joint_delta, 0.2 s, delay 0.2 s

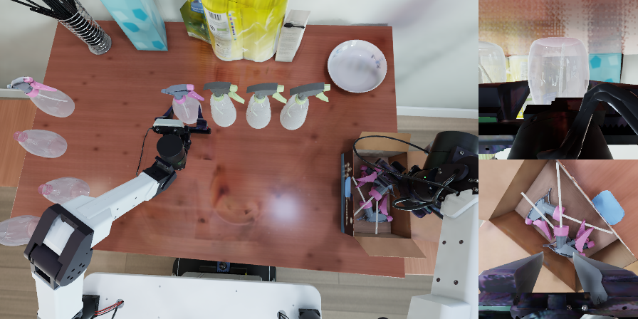R joints -25 116 105 -75 8 21, 358 -483 128, -2 -14 -99, 71 70 -11, 43. L joints -31 140 85 41 -28 -6, 581 67 58, 97 0 -24, 1 100 3, 77. Camera 310 -146 713, 18 7 -98, 6 -100 -6

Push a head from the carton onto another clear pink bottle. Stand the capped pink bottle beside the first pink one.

R500500500500501501501 L500501501503515501461
